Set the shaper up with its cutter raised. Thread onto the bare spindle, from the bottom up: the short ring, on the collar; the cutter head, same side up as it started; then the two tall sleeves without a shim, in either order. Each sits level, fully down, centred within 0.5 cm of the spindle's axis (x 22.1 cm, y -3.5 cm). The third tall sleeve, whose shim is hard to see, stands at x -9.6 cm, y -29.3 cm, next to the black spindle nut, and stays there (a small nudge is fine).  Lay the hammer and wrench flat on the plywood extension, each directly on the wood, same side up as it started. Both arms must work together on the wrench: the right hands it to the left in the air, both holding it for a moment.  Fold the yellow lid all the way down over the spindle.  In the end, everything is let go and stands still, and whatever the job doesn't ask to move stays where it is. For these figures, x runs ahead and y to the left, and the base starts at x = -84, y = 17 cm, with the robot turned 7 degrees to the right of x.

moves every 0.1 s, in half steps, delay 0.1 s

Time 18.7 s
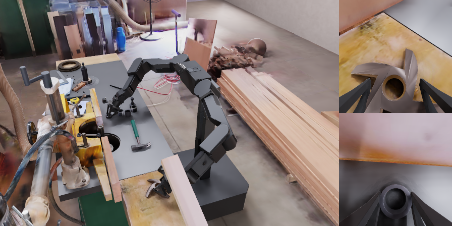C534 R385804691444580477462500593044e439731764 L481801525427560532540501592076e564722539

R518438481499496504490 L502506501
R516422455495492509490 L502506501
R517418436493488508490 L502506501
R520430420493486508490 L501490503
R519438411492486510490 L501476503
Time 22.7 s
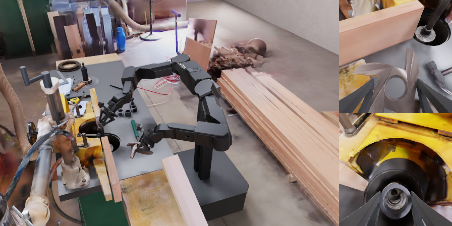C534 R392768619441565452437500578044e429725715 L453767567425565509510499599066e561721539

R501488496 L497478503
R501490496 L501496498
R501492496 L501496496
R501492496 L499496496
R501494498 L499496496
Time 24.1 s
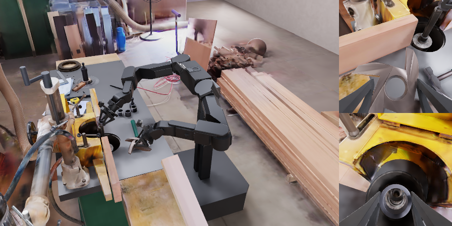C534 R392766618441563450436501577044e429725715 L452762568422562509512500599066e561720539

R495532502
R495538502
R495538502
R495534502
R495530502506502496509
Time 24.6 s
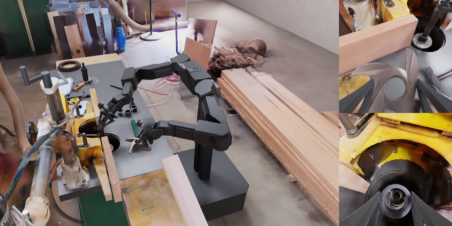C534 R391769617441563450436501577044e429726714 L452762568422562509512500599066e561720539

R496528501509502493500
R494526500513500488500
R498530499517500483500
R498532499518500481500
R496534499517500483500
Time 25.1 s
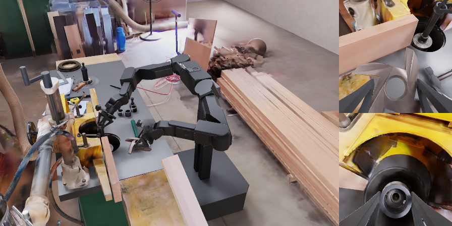C534 R390772617447572455436501577045e429725711 L452762568422562509512500599066e562720539

R497526501512502490500
R497526501508502495500
R499526502506500494500
R499520502506500496500
R499516502
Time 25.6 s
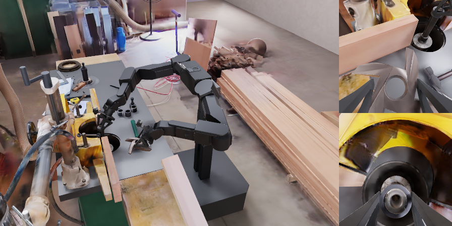C534 R389775616453579460436501577045e430723707 L452762568422562509512500599066e562720539

R499512502
R499510502
R499510502
R499510502e500510500
R499508504e499510502
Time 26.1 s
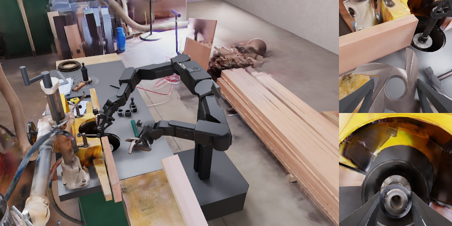C534 R389776617453580462436500577045e430723707 L452762568422562509512500599066e562720539

R499508502
R499506502
R501506503
R499504502
hold
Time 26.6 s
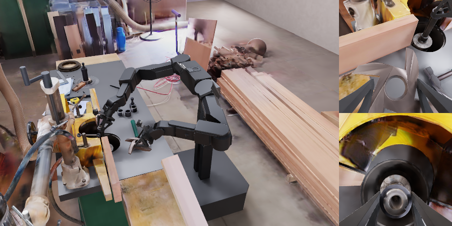C534 R389777617453580462436500577045e430724707 L452762568422562509512500599066e562720539

hold
hold
R499508502495500507500
R497516501491500512500
R504534501486500514500
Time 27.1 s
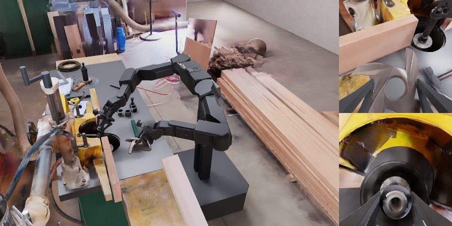C534 R389778616450577460437499577045e430728708 L452762568422562509512500599066e562720539

R503538503482500519500
R507544505482498521500
R507546505482498521500
R507544505480498520500
R507544505481500519500
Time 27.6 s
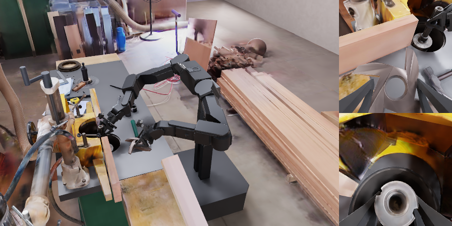C534 R388787616437558449437499578045e432740711 L452762568422562509512500599066e562720539

R506544506482500519500
R505544504485500518500
R505558504493500508500
R502572505e522552497
R504558501e518540496
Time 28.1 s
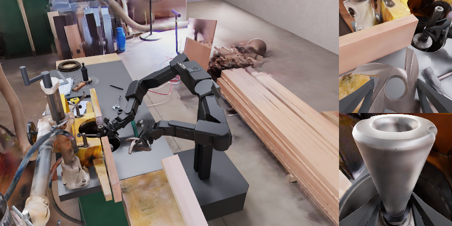C534 R388797616429540442436500577045e436754714 L452762568422562509512500599066e562720539

R503542503
R501518503501500498522
R503518503501500498522
R506514502501500498514
R504508501
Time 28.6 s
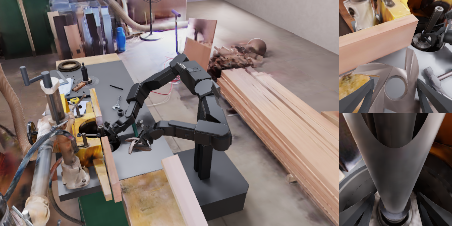C534 R389803616429541442437500577065e438759714 L452762568422562509512500599066e562720539

R502504501
R502504501
R502504501
R502504501
R502504501
R517492512
R532478524
R546466527
R549464528499494502500
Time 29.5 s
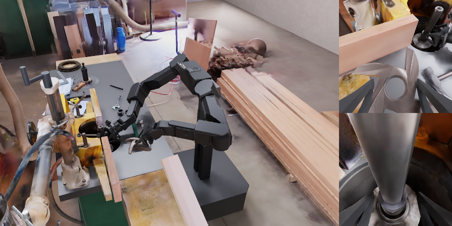C534 R392801621428542444439500579065e438758717 L452762568422562509512500599066e562720539

R551464525499494502500
R552462521498494499500
R554458528497494501500
R555452537499494504500
R555450543499494502500
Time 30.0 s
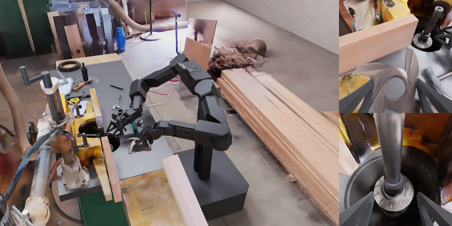C534 R402794629428543445439500579065e437757726 L452762568422562509512500599066e561720539

R539464522499492502500e501496532
R530466528504494495500e497486533 L486498514
R528472553509502482500 L472498530501500504490
R522472544506500489500 L469496538502504505490
R509466539505500493500 L459498566504510506490
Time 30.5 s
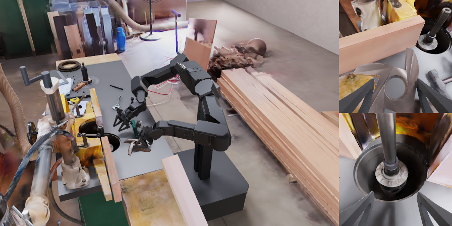C534 R409789640433552448439501579065e436753735 L449762568421561506508501600066e558722539

R516478544510502484500 L451496571504506508490
R520480552512500483500 L445494580503508510490
R513476558511500487500 L446496591504512508490
R514478560512502485500 L448500592502512507490
R518482557512502483500 L448502585502510507490
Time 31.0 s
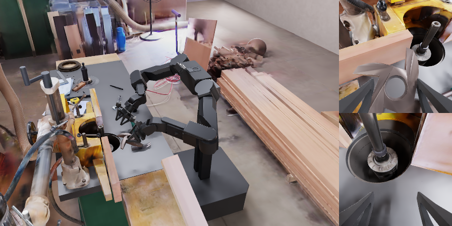C534 R412788651440567456442502581065e435746743 L439761578417556506508501600066e545728539

R514478556512502485500 L447500583504508506490e419544519
R515480559512502483500 L446500578502506505490e419544524
R514484560512502483500 L445500576505506508490
R512482560512502485500 L446504572504506506490
R514482560512502483500 L445506569502504507490
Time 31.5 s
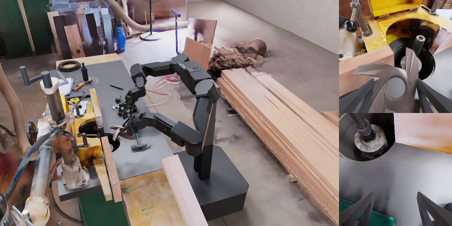C534 R415787666453582467446503584065e435737753 L426759593414551508510501599066e528736544

R513482558512502485500 L446506572502504505490
R511482559512502485500e514472543 L445502576502506505490
R514486560513502481500e516472544 L444494578501506509490
R509482557512504485500 L443494575501506509490
R509476557512504485500 L440498572500506506490
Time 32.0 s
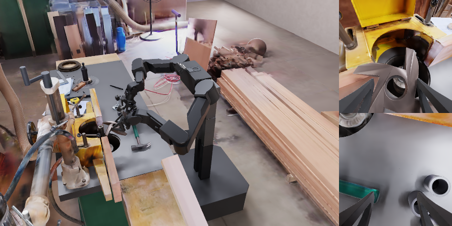C534 R419786683470594481450502587065e438730763 L412760606411545508509500600066e511741552

R510478555511502487500 L439500563501504504490e434524548
R510488555511502487500 L444498554501504504490e443522545
R509490539508500490500 L458496545503504503490
R502498524504500495500 L467506533
R498508516503500497500 L469506527
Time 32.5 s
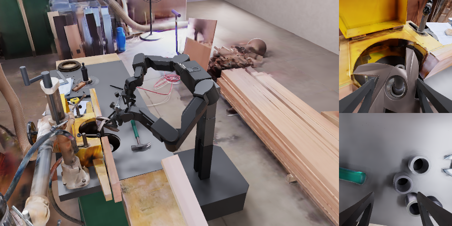C534 R421784693480597488451501587065e441724769 L402760613410543509510500599066e501744559

R498512516504502495500 L472506526
R498512518506504496500 L477504530
R495512519505504498500 L480500533
R496512518 L482500534
R496512518503502497500 L483498534501506503490
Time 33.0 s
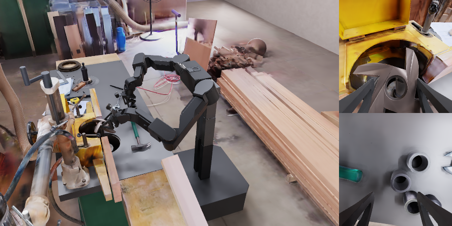C534 R422786695483598490451500587065e441724770 L396763613410543508509501600066e498745562

R498514516504502495500e501488503 L483498534501506503490
R496514516504504495500e499488502 L483500534
R493502514 L488498534
R488492509 L494494534
R491492507 L498492535502506501490
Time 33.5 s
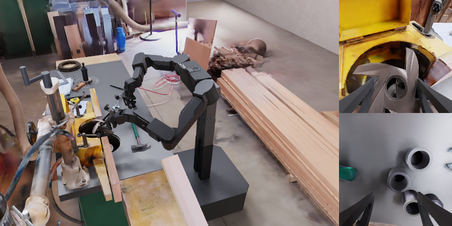C534 R422789696487599492452501588065e441724771 L393764613410543508509501600066e496745563

R491494507 L498492535502506501490
R492494506 L498492535502506501490
R496496505 L498492535501506503490
L497492531501506503490
L500496517
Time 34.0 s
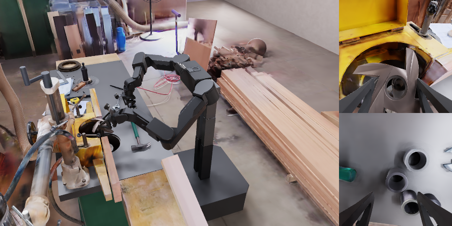C534 R422788697486599492452500588065e442723771 L393764616410542509510500599066e495746564

L502498507
L502498505
L502498505
L502498505
L501498503
L497504503
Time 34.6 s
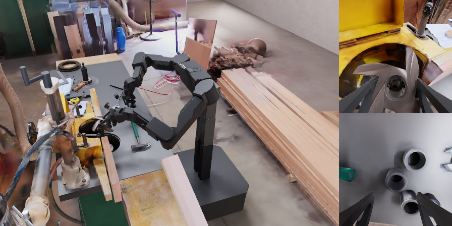C534 R422788697486599492452500588065e442723771 L393763617410542510511500599066e495746565

L494510504501500498490
L495518502
L494526500
L496526494
L497534490500496494490
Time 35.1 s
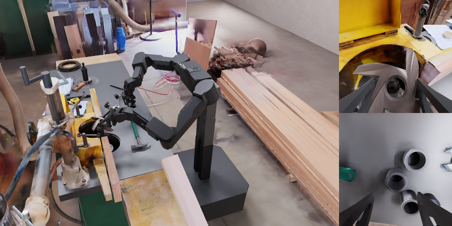C534 R422788697486599492452500588065e442723771 L392763619409541511512500599066e494746565

L496540492500498494490
L494542494
L493544495
L493538495501496492490
L494534498500498487490
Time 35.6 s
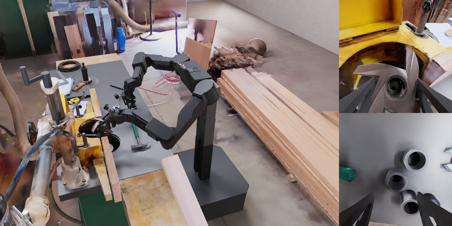C534 R422788697486599492452500588065e442723771 L391766618410542510512501599066e493746566

L494534500499498480490
L492530505499500474490
L492536505497500473490
L492540504497500473490
L497534503499500480490
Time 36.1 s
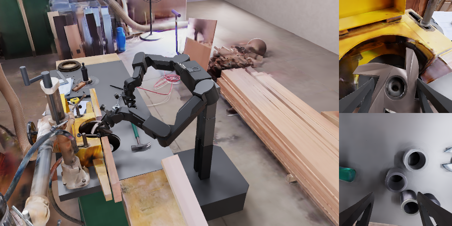C534 R422788697486599492452500588065e442723771 L390769618417555509511500599066e490743568

L497528503498500489490
L497528503499500491490
L497524503500500494490
L499516502
L499514502
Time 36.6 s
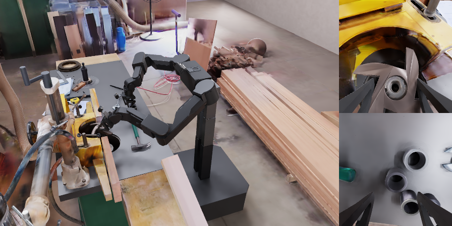C534 R422788697486599492452500588065e442723771 L389773618421561509512500599066e489742569

L499514502
L499514502
L499514502
L499512502
L501510503
L501510503
L501508503
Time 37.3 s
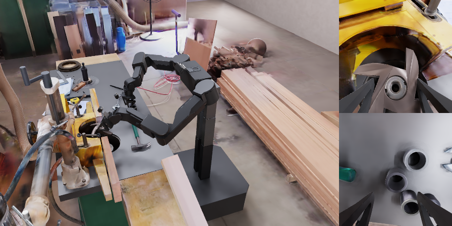C534 R422788697486599492452500588065e441723771 L389773618421561509511500599066e489742569

L502506501
hold
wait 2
L500514500
L500526500
L502548501
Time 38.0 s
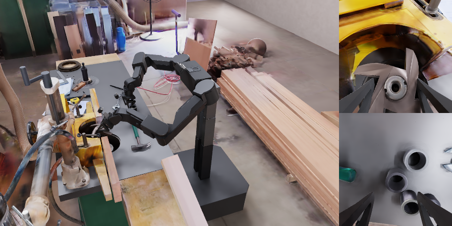C534 R422788697486599492452500588065e441723771 L389775618421561509511500599066e489743570

L503562499
L502570501
L502570501
L502570501
L502568501
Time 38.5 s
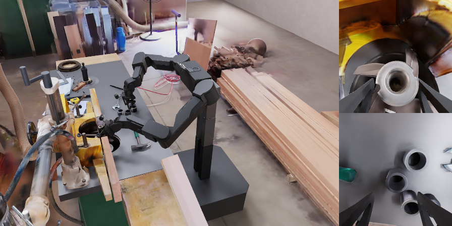C534 R422788697486599492452500588065e441723771 L389791617421561509511499599066e490750572

L502550501
L502532501e505524510
L502514501496500499515e504516506
L503508499501498498515
L503508499501500498514
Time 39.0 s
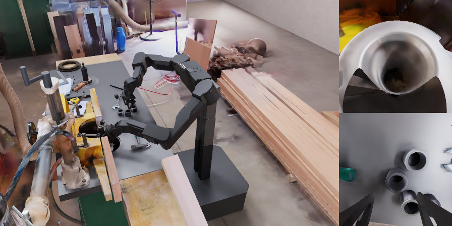C534 R422788697486599492452500588065e441723771 L389796618421561509511500599071e490754574

L507516492
L509522486498498495500
L509522486498496495500
L509520486
L506518489
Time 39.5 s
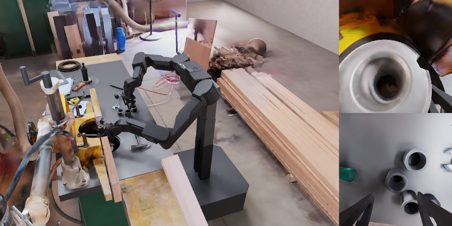C534 R422788697486599492452500588065e441723771 L388795619421560510512499599079e491754573

L505514491
L520496490
L536478490
L554462492
L564458489
Re499490497 L568458495
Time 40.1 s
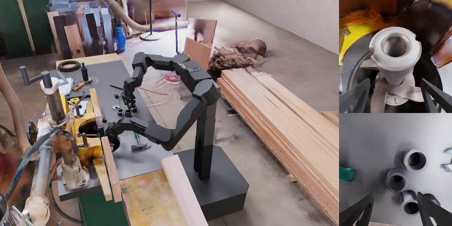C534 R422788697486599492452500588065e441723771 L397790617422562508510500600079e495753569

Re499490497 L574472501
L577480504
L583488507
L554492505e535512481
L537498509497518497500e528498480
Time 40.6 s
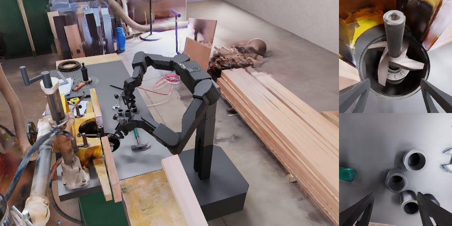C534 R421788697486599492452500588065e441722770 L412785616422561508510500599079e504753561

L533500508495526492500
L536494494491528490496
L531490492489530490500
L528490499489532490495
L529492502491530490500
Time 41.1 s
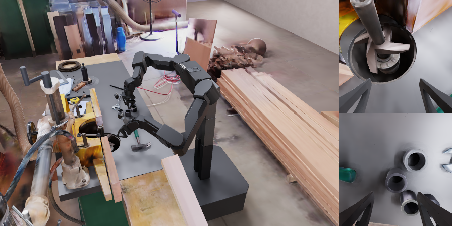C534 R421788697486599492452500588065e441722770 L420786620431568524537504593075e509749556

L530498498489530490500
L530498498489530490500
L527498497489528490494e507476488
L525500494489528490494e505478491
L522502491491526488494
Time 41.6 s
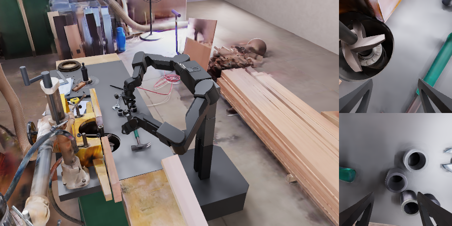C534 R421788697486599492452500588065e441722770 L430786625448577538566507575069e510742552

L519494488489526490500
L520498490489526490500
L523502496489526490500
L523504496489526490494
L522500499490528488494
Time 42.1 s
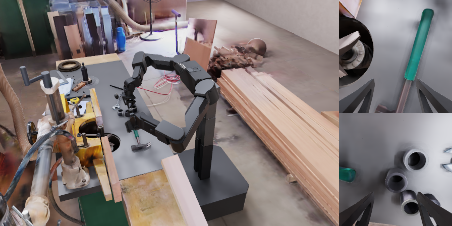C534 R421788697486599492452500588065e441722770 L438786627468585543585506552064e508736552

R496522501 L516500502491526490494
R494540500 L508498507492522493500
R497552503 L506500513495520492500
R502542505 L499498508498510495500
R503532499 L494506506499504497500e488508509
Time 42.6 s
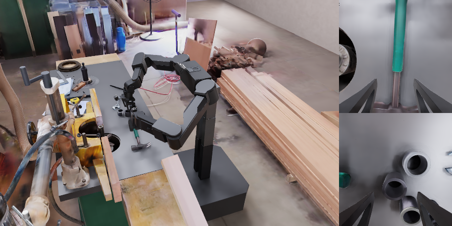C534 R420793698485599492453500588065e441724770 L444787628484589542595502532057e505732553

R500528494 L499512508
R501532496 L496514516501504498500
R503530497 L499514515
R501526498 L496514511499504497500
R501526496 L499516508
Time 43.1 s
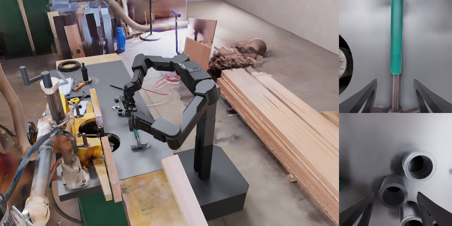C534 R420798698486599492453500588065e441727770 L445789629487590541596502528057e503733555

R501526496 L498518510499502497500
R501526496 L503520510
R503520497 L501514509
R503514497 L500510506
R501510496 L498506506
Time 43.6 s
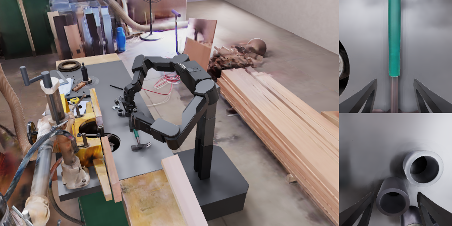C534 R420801698486599492453500588065e441728769 L445791630488591541596501526057e502734555

R501510496 L498506506
R501510496 L498506506
R503508497 L498506506
R501504498 L499506504
L500504500
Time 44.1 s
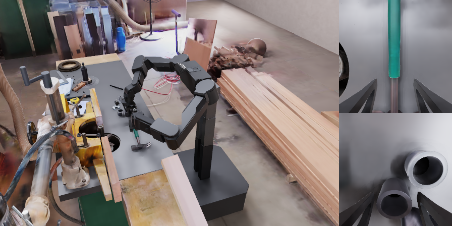C534 R421802697486599492453500588065e441729769 L445791631488591541597501526057e502735556

hold
hold
hold
R500502500500500500460
R500504500500500500460
R500504500500500500460
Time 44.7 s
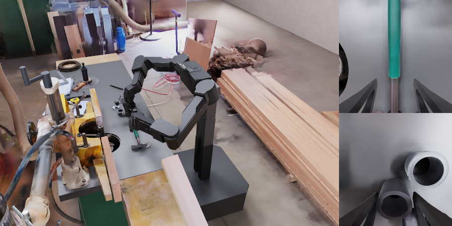C534 R421802697486599492453500588048e441729769 L445792631488591541596501526057e502735556

R500502500500500500460
R500502500500500500460
R500502500500500500460
R498480499
R499456497
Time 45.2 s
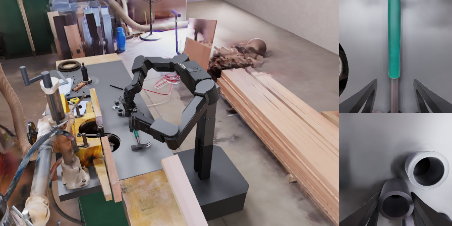C534 R421802697486599492452500588044e441729768 L445792631488591541596501526057e502735556

R491440471499498504490
R480430444494494511490
R485432424492490510490
R490452450494492506490
R483454453494496506490
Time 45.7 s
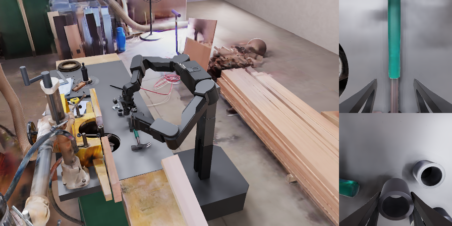C534 R419793688485598491449500586044e437725761 L445792631488591541597501526057e502735556

R479452446494498506490
R472442424492494510490
R479450441493496508490
R477452451493498508490
R474452448495498507490
